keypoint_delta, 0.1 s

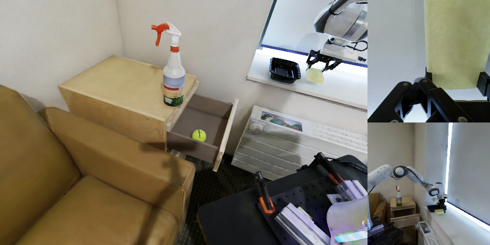R 698 394 842, 5 97 22, -91 -5 42, 59. Camera 482, 5 69 72, 100 -7 0

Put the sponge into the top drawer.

R496455494462499511535503478
